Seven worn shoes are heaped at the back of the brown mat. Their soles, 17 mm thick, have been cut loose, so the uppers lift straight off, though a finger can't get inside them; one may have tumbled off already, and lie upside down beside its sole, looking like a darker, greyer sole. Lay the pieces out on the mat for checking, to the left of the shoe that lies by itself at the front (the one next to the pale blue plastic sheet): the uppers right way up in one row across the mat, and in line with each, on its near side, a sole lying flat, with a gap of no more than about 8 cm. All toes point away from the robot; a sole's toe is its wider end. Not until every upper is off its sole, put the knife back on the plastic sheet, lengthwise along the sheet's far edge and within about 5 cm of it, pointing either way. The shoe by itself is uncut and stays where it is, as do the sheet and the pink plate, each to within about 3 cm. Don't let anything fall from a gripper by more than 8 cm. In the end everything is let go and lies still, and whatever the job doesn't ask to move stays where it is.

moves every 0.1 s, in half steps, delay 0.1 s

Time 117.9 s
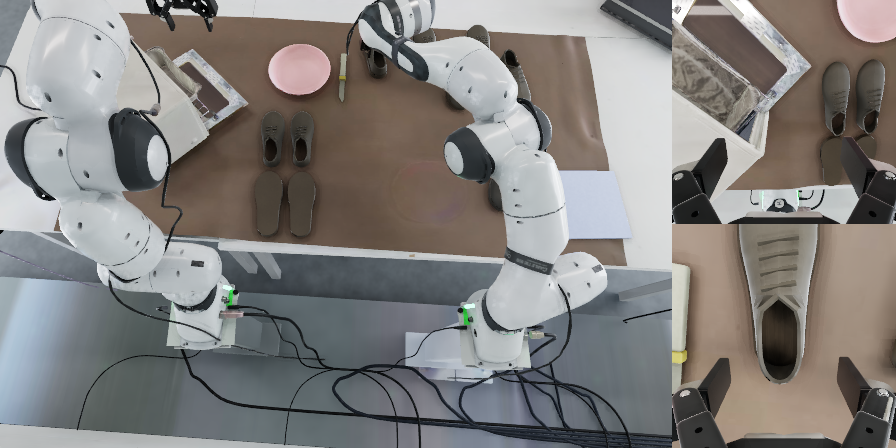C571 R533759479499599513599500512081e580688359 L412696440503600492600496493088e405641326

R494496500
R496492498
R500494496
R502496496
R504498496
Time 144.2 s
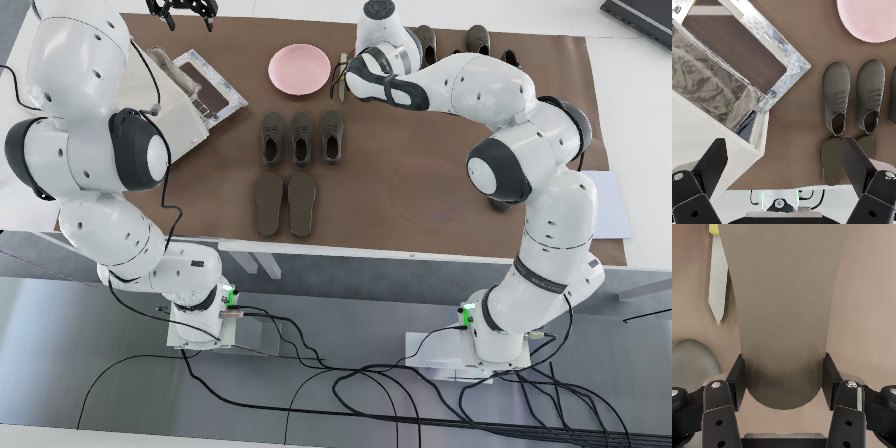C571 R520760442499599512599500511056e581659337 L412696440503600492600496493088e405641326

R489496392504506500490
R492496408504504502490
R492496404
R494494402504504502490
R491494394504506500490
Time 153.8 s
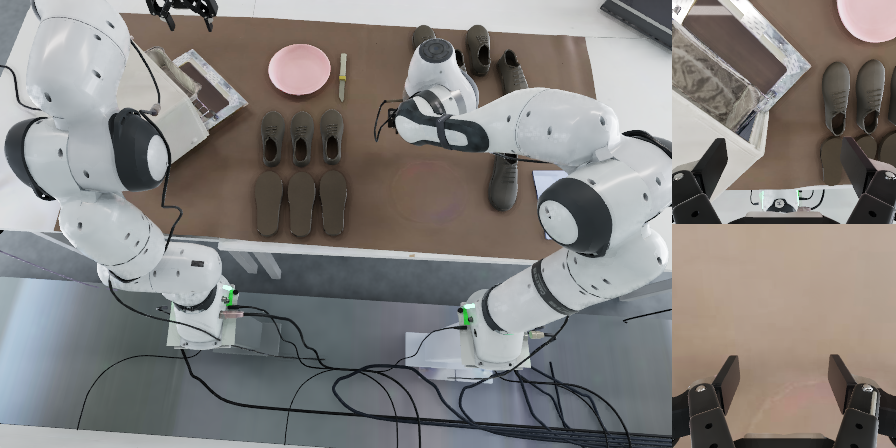C571 R552758413502600509600498501069e598641311 L412696440503600492600496493088e405641326

R535514582490496505500
R527514572490496505500
R531516576492496505500
R533516580492496505500
R538516586492496505500
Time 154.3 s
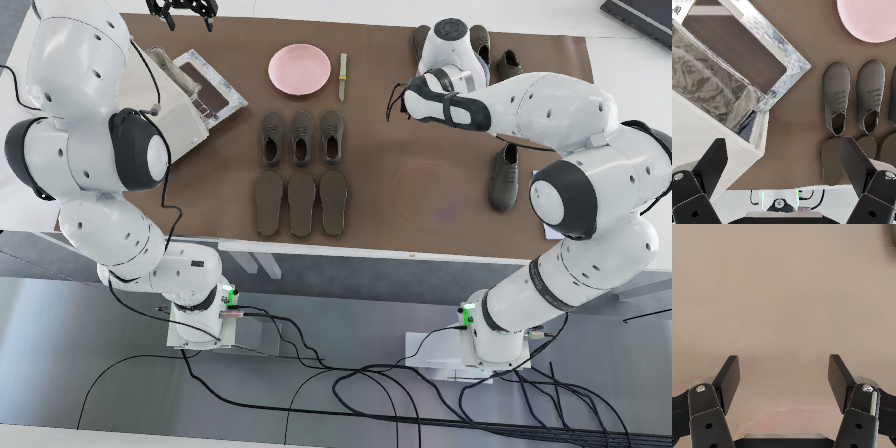C571 R561757424502600507600498501069e597643317 L412696440503600492600496493088e405641326

R529516574492496505500
R531518576492496505500
R531518580492496505500
R538516586492496505500
R529518576492496505500
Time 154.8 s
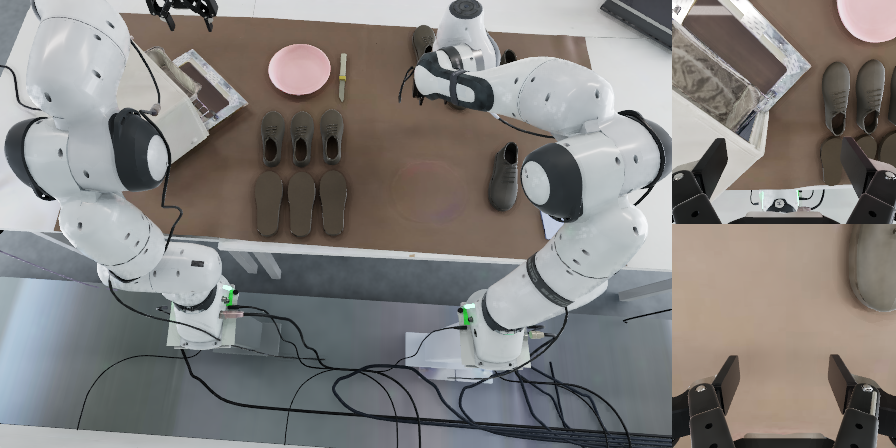C571 R570756436503600505600497501069e597646325 L412696440503600492600496493088e405641326

R531518580492496506500
R533520582492496506500
R538518590492496505500
R529520578494496504500
R529520582494494504500
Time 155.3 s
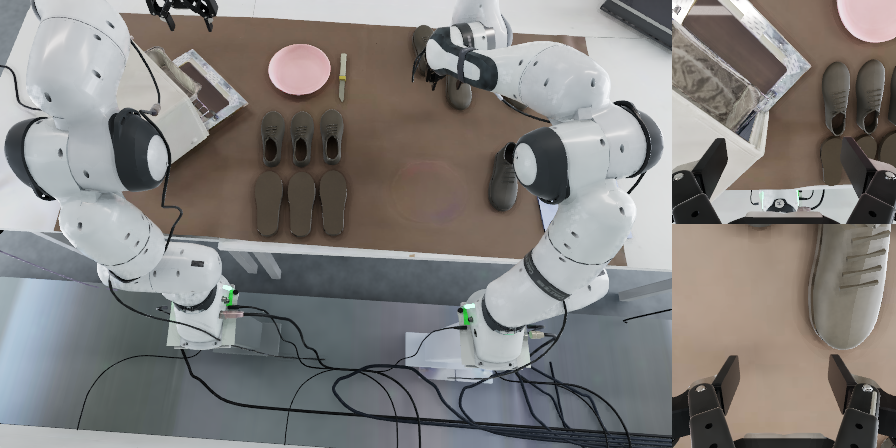C571 R580755448503600503600497501069e598651333 L412696440503600492600496493088e405641326

R531522584494494506500
R536520588494494506500
R531522578494494506500
R525526575494494504500
R516530567496494504500
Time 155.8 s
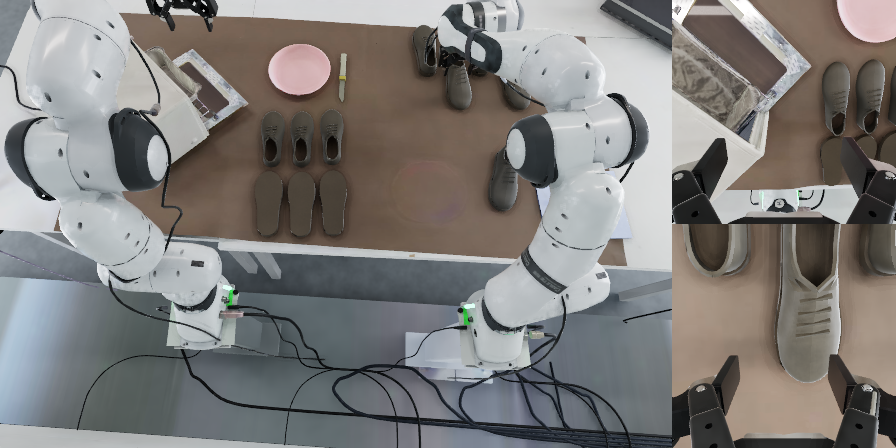C571 R589754459502600501600497501069e599657342 L412696440503600492600496493088e405641326

R512530561496496506500
R507530554496496506500
R505530548496494506500
R503528542496494506500
R498528536498494506500
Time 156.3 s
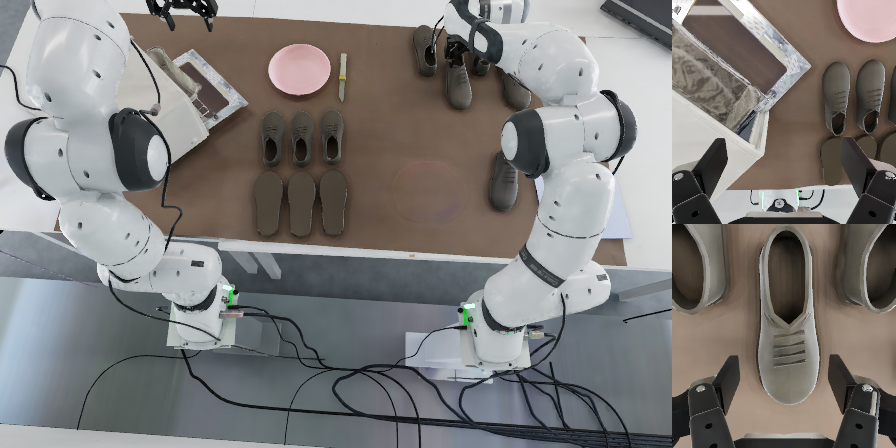C571 R594755466502600501600498501069e600663348 L412696440503600492600496493088e405641326

R496526534498494506500
R496526530498494504500
R496526530496494504500
R494528526496494504500
R492528525498494506500
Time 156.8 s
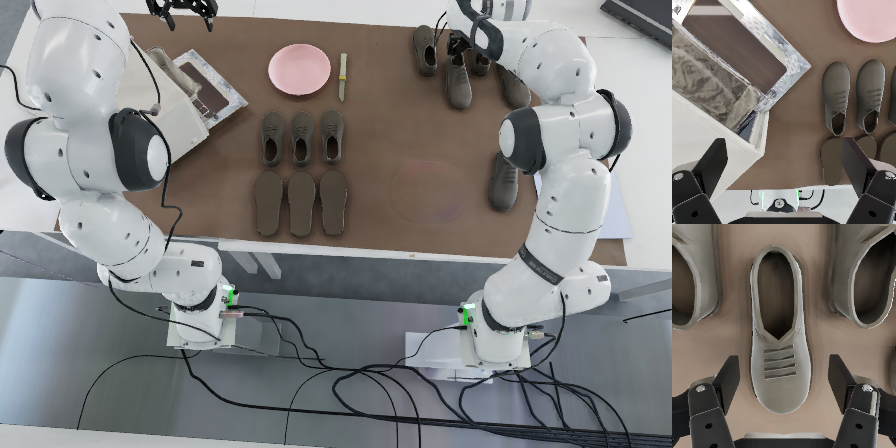C571 R596755469503600501600497501069e600666350 L412696440503600492600496493088e405641326

R489528521498494506500
R487528517498494506500
R487526515498494506500
R485526513498492506500
R489524513498494504500
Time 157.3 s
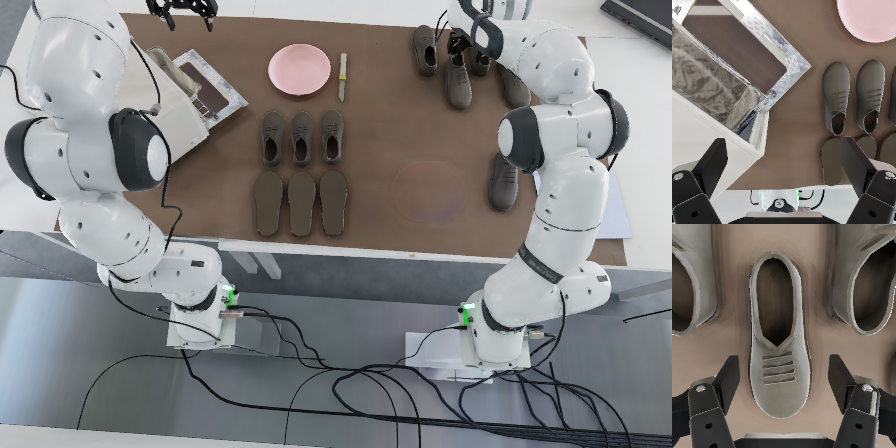C571 R595756471501600501600499502069e601667352 L412696440503600492600496493088e405641326

R493516510
R494508506
R496500502
R498494498
R500494496
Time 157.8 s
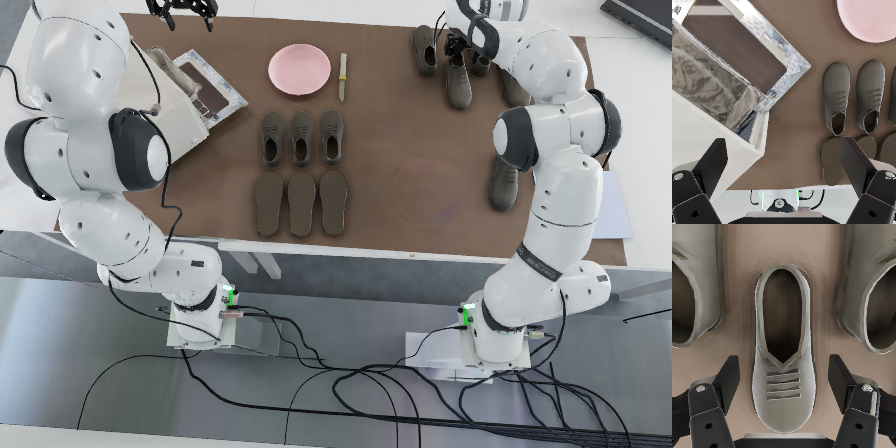C571 R594759473500600500600500504069e600670354 L412696440503600492600496493088e405641326

R502496494
R502498494
R502498494
R500498494
R500498494
R500498494
R500498494
R500518494
R500534494
R500546496
R500550500
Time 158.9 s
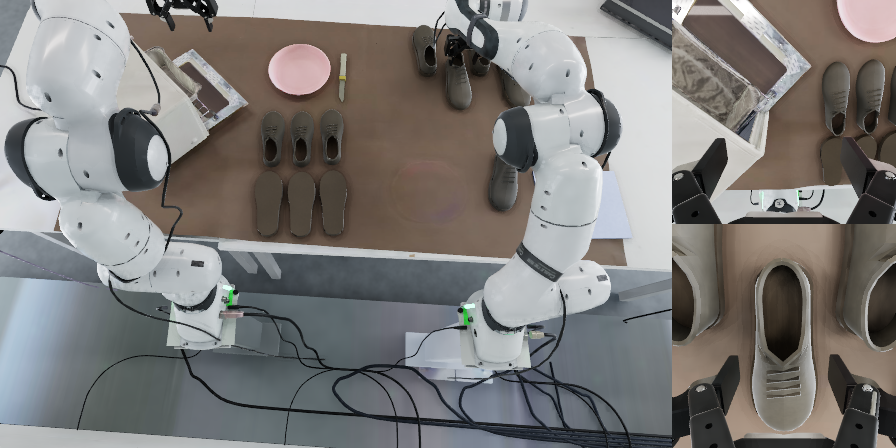C571 R595761471500600499600500504069e600670354 L412696440503600492600496493088e405641326

R498546504
R497542508
R497536510
R497534510
R497532510
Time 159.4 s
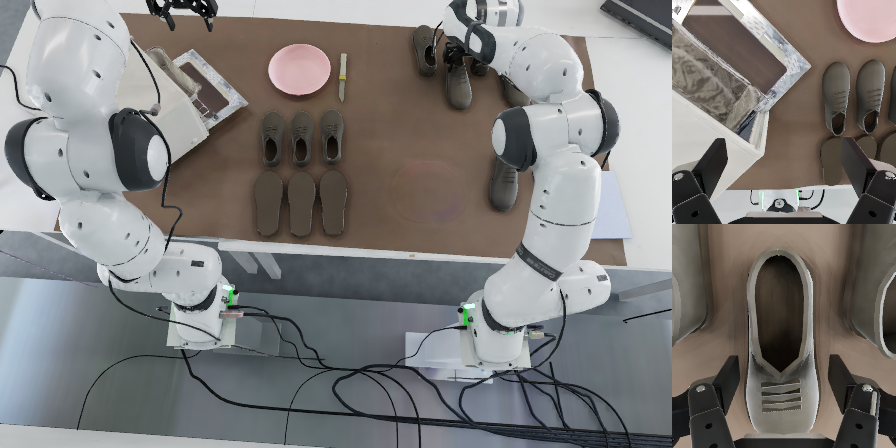C571 R595766471500600498600500503069e600671355 L412696440503600492600496493088e405641326

R497532510
R495528510
R495524510
R495518510
R495516510
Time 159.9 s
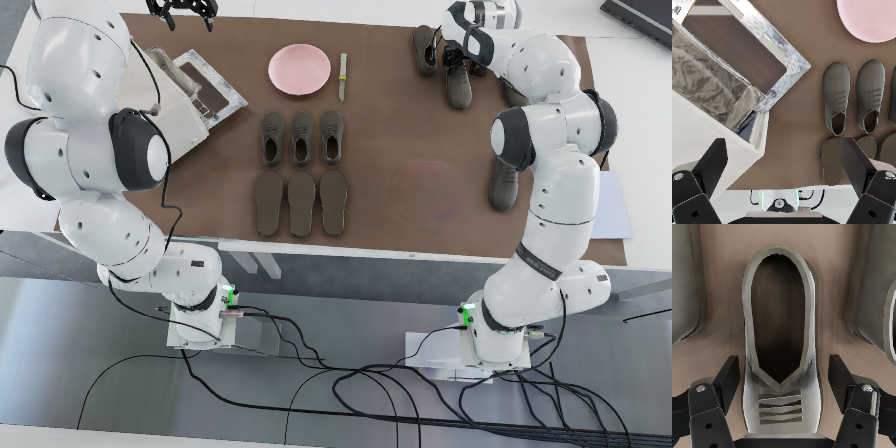C571 R595769471500600498600500503069e600672355 L412696440503600492600496493088e405641326

R495514510
R495514510
R497512508
R496510506
R498504504
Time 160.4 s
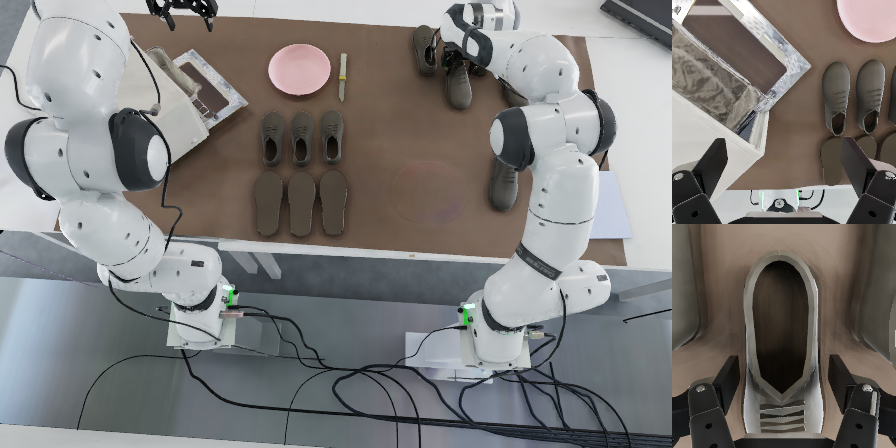C571 R595771472500600500600500504069e599672356 L412696440503600492600496493088e405641326

hold
hold
hold
hold
hold
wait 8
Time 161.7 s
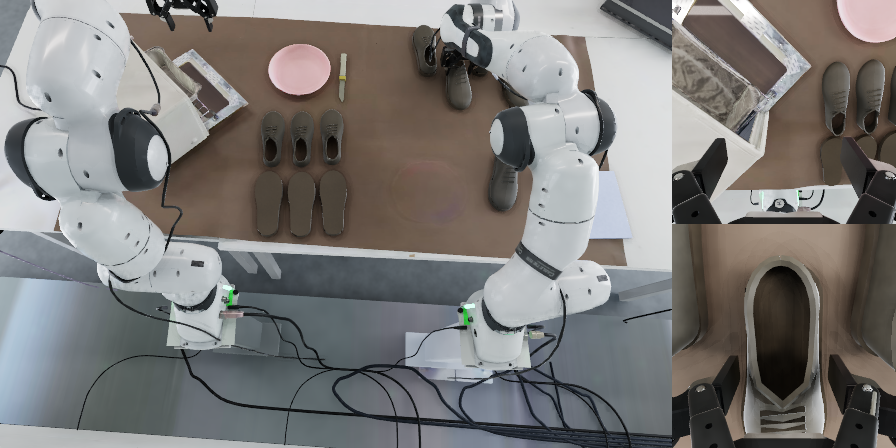C571 R595771472500600500600500504069e600673356 L412696440503600492600496493088e405641326

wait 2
R500500498498500498460
R500500498498500498460
R500500498498500498460
R500500498500500498460
R502500500500500498460
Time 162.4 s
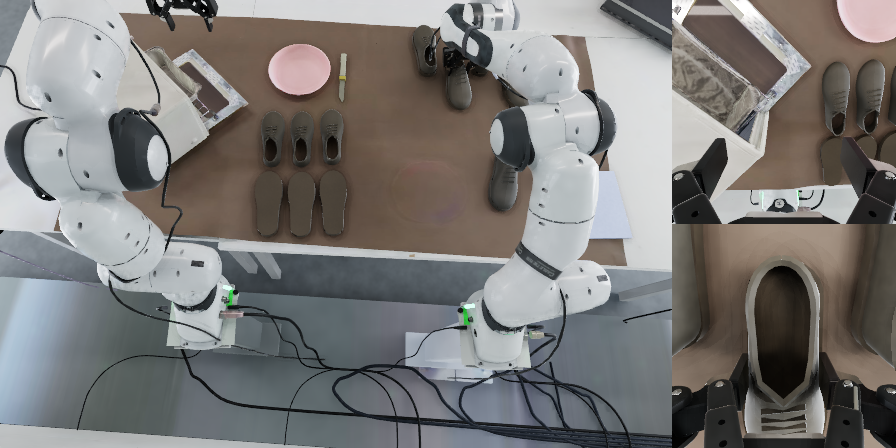C571 R594770472500600500600500504053e600673356 L412696440503600492600496493088e405641326

R502500500500500498460
R502452500
R502404500
R502408500
R504430500
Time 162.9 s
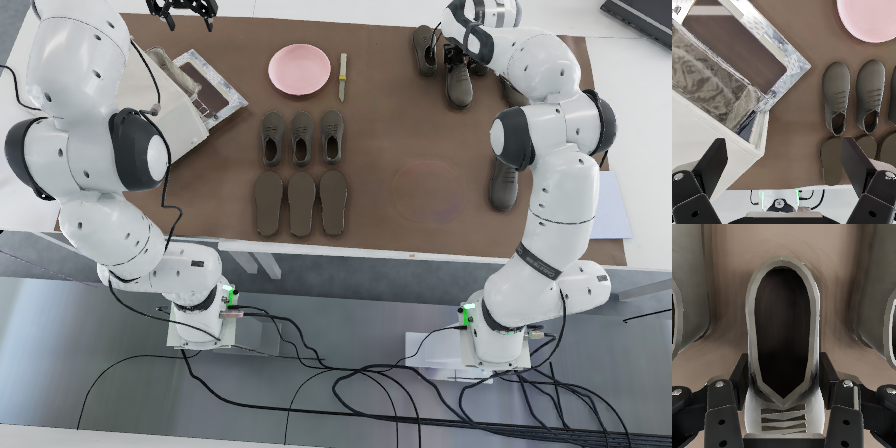C571 R594763472499600499600501504053e600672355 L412696440503600492600496493088e405641326

R506466498
R508492497
R508502497
R508504499
R508504499
R508502499
R508502499
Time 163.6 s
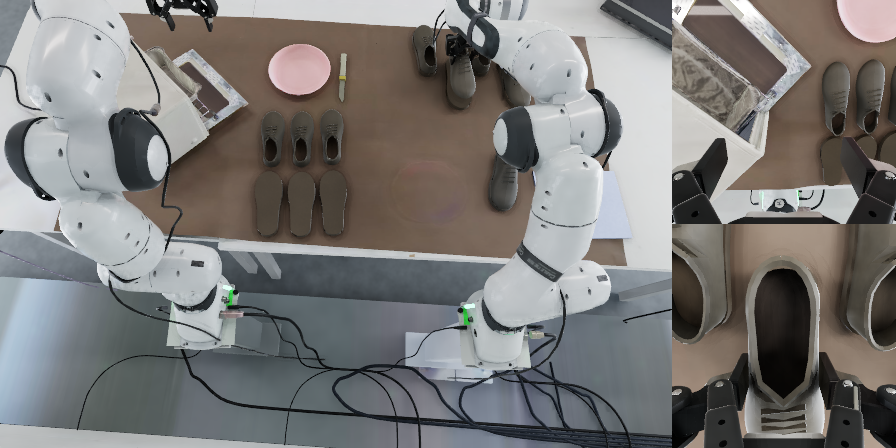C571 R594758472499600500600501504053e600670354 L412696440503600492600496493088e405641326

R506500500
hold
hold
hold
hold
